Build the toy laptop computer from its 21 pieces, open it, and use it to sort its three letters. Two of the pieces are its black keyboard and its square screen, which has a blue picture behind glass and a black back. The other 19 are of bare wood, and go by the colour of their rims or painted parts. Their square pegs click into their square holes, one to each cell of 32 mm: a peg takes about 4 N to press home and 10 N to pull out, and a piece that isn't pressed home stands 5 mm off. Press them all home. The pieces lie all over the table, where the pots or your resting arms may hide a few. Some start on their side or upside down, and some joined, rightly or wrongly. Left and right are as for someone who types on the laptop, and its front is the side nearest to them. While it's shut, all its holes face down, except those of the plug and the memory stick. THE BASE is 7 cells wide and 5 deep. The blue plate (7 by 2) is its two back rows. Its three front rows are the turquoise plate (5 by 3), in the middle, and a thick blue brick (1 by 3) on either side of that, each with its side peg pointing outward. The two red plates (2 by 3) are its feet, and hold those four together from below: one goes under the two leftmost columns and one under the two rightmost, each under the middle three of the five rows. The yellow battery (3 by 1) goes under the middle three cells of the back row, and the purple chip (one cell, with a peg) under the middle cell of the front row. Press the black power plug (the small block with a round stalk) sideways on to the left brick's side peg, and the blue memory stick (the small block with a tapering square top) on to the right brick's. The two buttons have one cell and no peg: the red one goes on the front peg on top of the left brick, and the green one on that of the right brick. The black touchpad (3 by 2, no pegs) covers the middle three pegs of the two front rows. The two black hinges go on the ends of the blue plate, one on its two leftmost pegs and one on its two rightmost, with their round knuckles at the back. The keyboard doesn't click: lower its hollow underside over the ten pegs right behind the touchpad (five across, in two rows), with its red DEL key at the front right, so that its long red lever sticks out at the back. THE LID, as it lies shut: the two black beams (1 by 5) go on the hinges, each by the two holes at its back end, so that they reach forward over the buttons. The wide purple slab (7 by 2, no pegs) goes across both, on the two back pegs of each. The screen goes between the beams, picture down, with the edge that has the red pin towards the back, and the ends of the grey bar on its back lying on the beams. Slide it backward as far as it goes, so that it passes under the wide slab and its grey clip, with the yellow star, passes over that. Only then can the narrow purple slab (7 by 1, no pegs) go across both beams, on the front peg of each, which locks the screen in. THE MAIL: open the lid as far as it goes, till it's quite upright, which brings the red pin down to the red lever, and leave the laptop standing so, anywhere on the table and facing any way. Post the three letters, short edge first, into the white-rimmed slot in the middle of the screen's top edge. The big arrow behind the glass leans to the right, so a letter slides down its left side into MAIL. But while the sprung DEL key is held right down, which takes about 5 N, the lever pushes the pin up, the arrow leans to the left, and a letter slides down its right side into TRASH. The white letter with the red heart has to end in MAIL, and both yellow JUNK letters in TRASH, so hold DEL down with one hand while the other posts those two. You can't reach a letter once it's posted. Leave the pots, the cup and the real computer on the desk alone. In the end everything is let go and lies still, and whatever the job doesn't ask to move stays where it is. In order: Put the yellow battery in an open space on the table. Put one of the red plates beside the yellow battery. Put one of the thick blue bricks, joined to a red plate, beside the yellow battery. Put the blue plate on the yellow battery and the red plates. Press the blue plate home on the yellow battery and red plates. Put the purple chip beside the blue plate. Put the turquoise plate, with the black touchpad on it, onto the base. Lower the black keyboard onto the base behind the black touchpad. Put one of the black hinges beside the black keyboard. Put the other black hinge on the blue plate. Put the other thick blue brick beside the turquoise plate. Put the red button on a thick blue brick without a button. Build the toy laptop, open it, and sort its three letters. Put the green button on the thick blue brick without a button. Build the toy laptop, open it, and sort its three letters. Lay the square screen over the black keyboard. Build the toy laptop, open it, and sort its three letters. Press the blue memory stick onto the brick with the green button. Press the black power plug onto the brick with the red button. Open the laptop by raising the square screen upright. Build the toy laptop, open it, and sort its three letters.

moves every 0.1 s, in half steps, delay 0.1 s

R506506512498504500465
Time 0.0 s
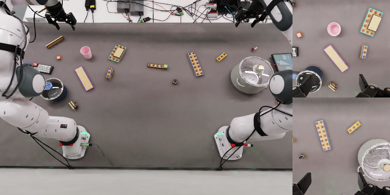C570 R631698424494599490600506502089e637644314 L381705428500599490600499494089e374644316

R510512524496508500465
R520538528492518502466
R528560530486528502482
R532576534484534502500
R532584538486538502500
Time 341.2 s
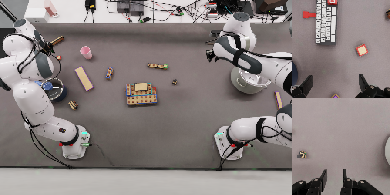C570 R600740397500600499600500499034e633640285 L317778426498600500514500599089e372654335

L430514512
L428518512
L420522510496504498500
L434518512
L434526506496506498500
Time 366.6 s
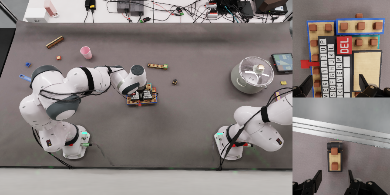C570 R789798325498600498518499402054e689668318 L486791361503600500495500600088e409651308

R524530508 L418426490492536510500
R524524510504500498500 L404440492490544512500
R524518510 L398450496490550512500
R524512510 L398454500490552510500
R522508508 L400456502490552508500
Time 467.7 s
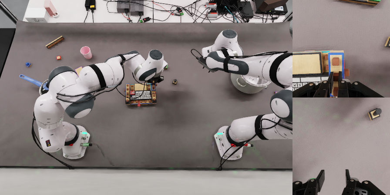C570 R600767397501600500426501567044e631641299 L508781375499600499600501501014e422660313

L516500496500494500490
L516498500
L516496504
L514494506
L512494506
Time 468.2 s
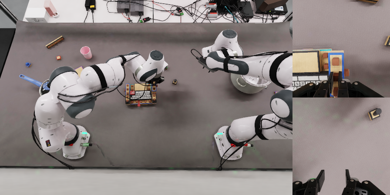C570 R600767397501600500426501567044e631641299 L509782375500600498600501502014e423661313

L510494504
L508494504
L508494502
L506496502
L504496502
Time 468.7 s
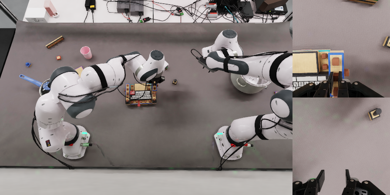C570 R600767397501600500426501567044e631641299 L510782375500600499600500503014e423661313

L504496500
L504496500
L504496500
L504496500
L504496500
L502496500
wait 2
L496498502
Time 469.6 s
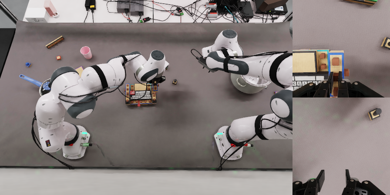C570 R600767397501600500426501567044e631641299 L511781375500600499600500504014e424662313

L494498502
L494498502
L488512498
L484524496498500506490
L482530496498500506490
L482532494
L486528494
L488522494
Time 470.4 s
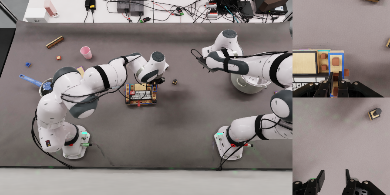C570 R600767397501600500426501567044e631641299 L510786374497600498600503504014e425663313

L490518494
L492516492
L492516492
L492516490
L490516490
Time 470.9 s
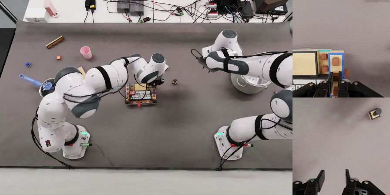C570 R600767397501600500426501567044e631641299 L509789374496600498600504504014e426664313

L490514492
L492512492
L492512494502500496490
L492512494
L492512494
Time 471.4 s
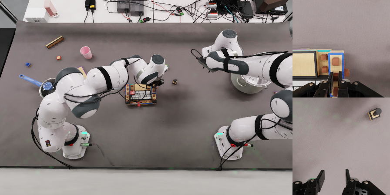C570 R600767397501600500426501567044e631641299 L509791374497600498600503504014e427665313

L492512492
L494512492
L494514492
L494514494
L494514494
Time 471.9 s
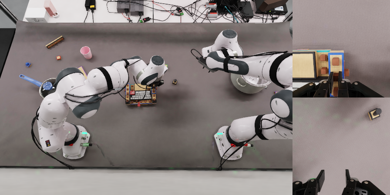C570 R600767397501600500426501567044e631641299 L509792374497600499600503504014e427665314

L494514496
L494510496
L496508496
L496506496
L496504496
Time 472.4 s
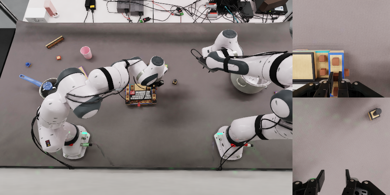C570 R600767397501600500426501567044e631641299 L509794374497600499600503504014e428666314

L496502496
L496502496
L494502496
L494502496
L494502496
L494502496
L494502496
L494502494
L496498496
L496498496
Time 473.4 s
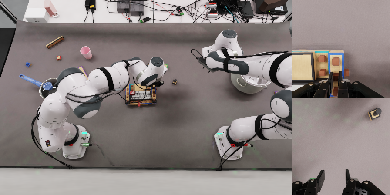C570 R600767397501600500426501567044e631641299 L509794374498600499600502504014e428666314

L496498496
L490528494
L486554492498500502490
L484560492
L490558496
L500500500500500500490
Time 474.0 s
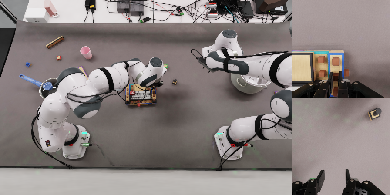C570 R600767397501600500426501567044e631641299 L509796374499600499600501505013e428666314

hold
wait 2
L500500500500500500514
L500500500500500500513
L500500500500500500513
hold
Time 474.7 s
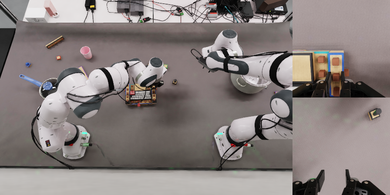C570 R600767397501600500426501567044e631641299 L509796374499600500600501505027e428666314

hold
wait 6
L508468504502500496500
L516436510502500492500
L502412514502500494538
L484396518500500496538
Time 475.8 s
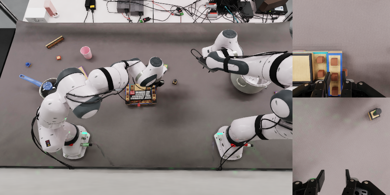C570 R600767397501600500426501567044e631641299 L511792375502600501600498505028e426664313

L450408528498502500537
L422424536496506506523
L414448534496510508509
L408462540496514508500
L406470544498516508500
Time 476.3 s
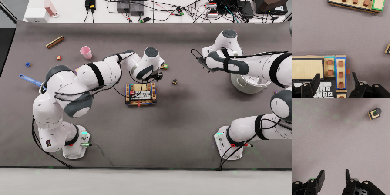C570 R600767397501600500426501567044e631641299 L503779381503600500600497503065e419658313

L404472550498518508500
L424476536500514508500
L422474536500516506500
L420474538500518506500
L410474546500520506500
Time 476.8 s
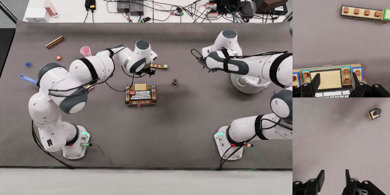C570 R600767397501600500426501567044e631641299 L492777390502600499600498495065e415656316

L422476538500516506500
L418476540500516506500
L416476540500518506500
L408476546500520506500
L422478534500516506500
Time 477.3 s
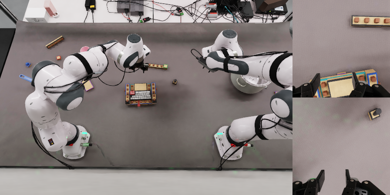C570 R600767397501600500426501567044e631641299 L480776399502600499599498487065e410654318

L418478536500518506500
L416478536500520506500
L408478542500522506500
L422478532500516506500
L418478532500516506500
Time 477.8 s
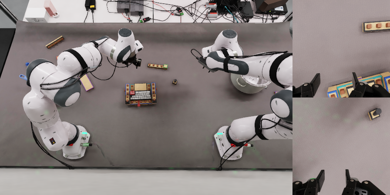C570 R600767397501600500426501567044e631641299 L468775408502600500597498478065e407653320

L414480532500518506500
L406480536500522506500
L420482528500518506500
L416482530500518506500
L414482530500518506500
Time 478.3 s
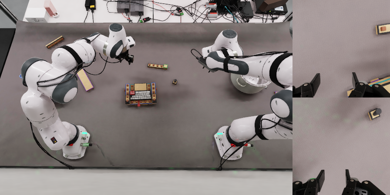C570 R600767397501600500426501567044e631641299 L456774416501600500595499469065e403653322

L406482534500520506500
L420482526498516506500
L418482526498518504500
L414482526498520504500
L406482528498520504500
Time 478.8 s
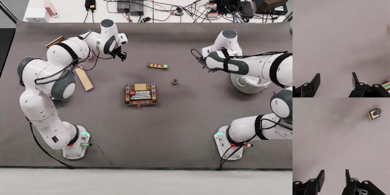C570 R600767397501600500426501567044e631641299 L443774423501600500592499460065e400653324

L422482520498516504500
L420484520498516504500
L418484520498518504500
L408484524498520504500
L422486518498516504500
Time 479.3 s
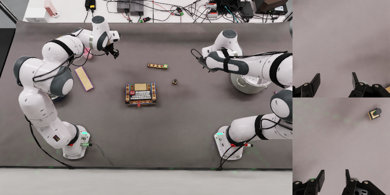C570 R600767397501600500426501567044e631641299 L429773429500600501588500452065e397652326

L420486518498516504500
L418488518498518502500
L408488522498522502500e466496512
L424488518498516502500
L422490520498516502500
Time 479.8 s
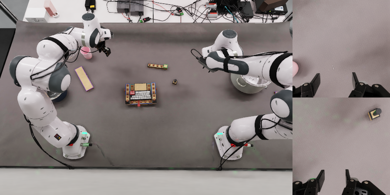C570 R600767397501600500426501567044e631641299 L414773434500600501583501444065e393653329

L420490522498518502500
L414490526498522504500
L432490522498518504500
L428492524498518504500
L422494526498518504500
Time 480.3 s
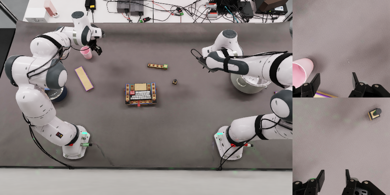C570 R600767397501600500426501567044e631641299 L401773438500600501577501437065e389653331

L410496530498520504500
L426498528498516504500
L422500528498516504500
L418504530498518502500
L410508534496520502500
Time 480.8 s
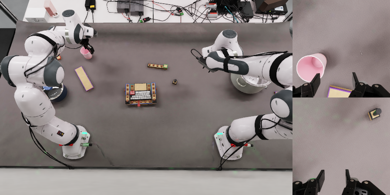C570 R600767397501600500426501567044e631641299 L387773440499600501571501429065e385653332

L426508530496516502500
L422508530496516502500
L422510528496516502500
L412510528496520502500
L428508524496516502500
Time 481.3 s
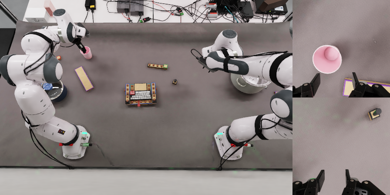C570 R600767397501600500426501567044e631641299 L372775444499600501563502423065e382655336

L422508524496516502500
L420510524496516500500
L410512524496518500500
L424510520496514500500
L422512518496516502500
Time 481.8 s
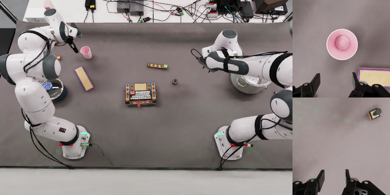C570 R600767397501600500426501567044e631641299 L357777446499600502556502417065e378657339

L420514518496516502500
L412516520496520500500
L426514518496516500500e468526532
L422520516494516500500
L422524514494516500500
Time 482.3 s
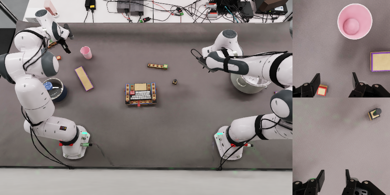C570 R600767397501600500426501567044e631641299 L343779447498600502549502413065e374660343

L412528512494518500500
L428522512494516500500
L428530506494516498500
L430538504492518498500
L428544500492518498500
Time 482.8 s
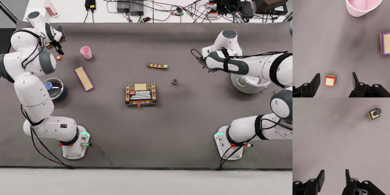C570 R600767397501600500426501567044e631641299 L330784447498600500541501409065e368663346

L440540500492514498500
L448540502494512496500
L458536504496512496500
L464532506496512496500
L468528506498510496500
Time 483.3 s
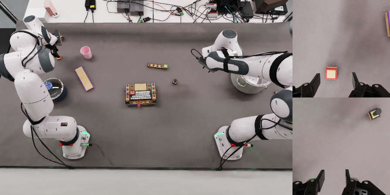C570 R600767397501600500426501567044e631641299 L320792445498600498534498406065e364667350

L472522508498510496500
L476518510500508498500
L478516512500508498500
L480516516502506498500
L480516518504506498500
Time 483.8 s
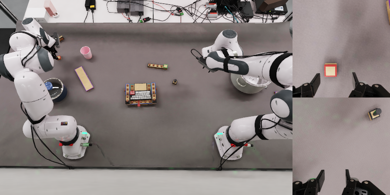C570 R600767397501600500426501567044e631641299 L317795444499600497531497405065e362670351

L482516518504506498500
L484512518504504500500
L488508520
L490504518
L492504516
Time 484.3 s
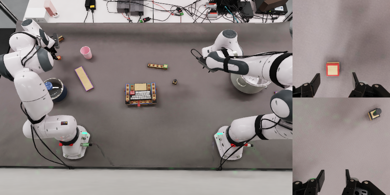C570 R600767397501600500426501567044e631641299 L315796445499600499530499405065e361670352

L492504516
L492504514
L492504514
L492504514
L492504514
L492506512
L492506510
L494506506
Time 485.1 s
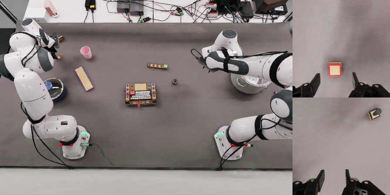C570 R600767397501600500426501567044e631641299 L315796447499600500529500404065e361671352

L496502504
hold
hold
hold
hold
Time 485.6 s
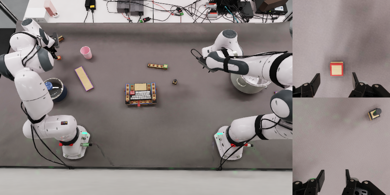C570 R600767397501600500426501567044e631641299 L314797447499600500529500404065e360672353

hold
hold
hold
hold
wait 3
L502516496
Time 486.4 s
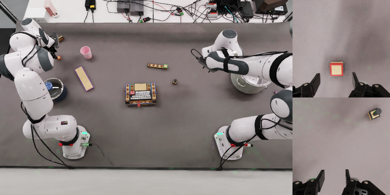C570 R600767397501600500426501567044e631641299 L314797447500600499529500404065e360672353

L502530494498500500500
L502530494
L500534498
L498530504
L496520508
L494520510
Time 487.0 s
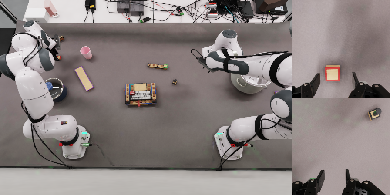C570 R600767397501600500426501567044e631641299 L315802445501600497529497404065e360674355

L494520510504498502500
L494518510
L494520510
L494520512506498502500
L494516512506500502500
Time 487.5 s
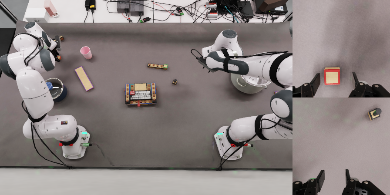C570 R600767397501600500426501567044e631641299 L315805446501600497529496405065e359676356

L494514512506500504500
L494510512506500504500
L494506512506500504500
L496504512506500504500
L496502510
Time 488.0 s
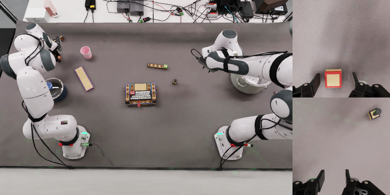C570 R600767397501600500426501567044e631641299 L315807446501600498529498404065e359678357

L496502508
L496502508
L496502506
L496502506
L496502506
L496502506
L496502506
L496502504
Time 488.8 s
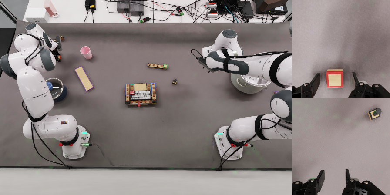C570 R600767397501600500426501567044e631641299 L314807447500600499529499404065e359678357

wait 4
L502500496
L502500496
L502500496
L502500496
L502500496
L502500496500500500460
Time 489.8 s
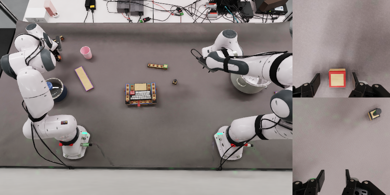C570 R600767397501600500426501567044e631641299 L314808448500600500529500404065e359678357

L502500496500500500460
L502498496500500500460
L502498498500500500460
L504500496498500498469
L504498496498500498469
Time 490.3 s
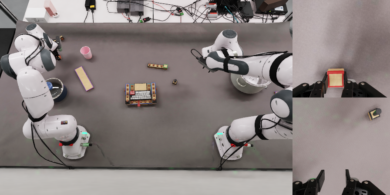C570 R600767397501600500426501567044e631641299 L314808448499600500529500404031e359678357

L504498496498500498469
L504498496
L504498496
L504498496
L504498496
L504498496
L504498496
L502468502502500500490
L502438510506500500490
L512408500
L522388486504500498490
L550388458498506496490
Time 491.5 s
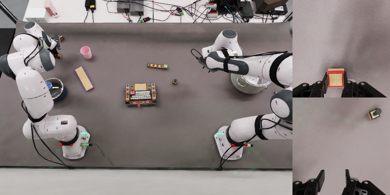C570 R600767397501600500426501567044e631641299 L315800450500600503530502404031e360674354

L570396434496512496490
L582418428494518500490
L586436428496522504490
L580450436496524506490
L578458442498526506490
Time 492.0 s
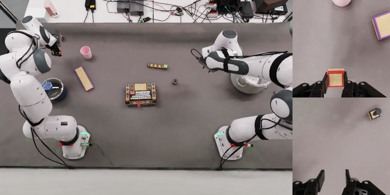C570 R600767397501600500426501567044e631641299 L330786442505600500521499402031e365662344

L576462450500526506490
L572464456500526506490
L574464460502528508490
L576466462504528508490
L574466464504528508490
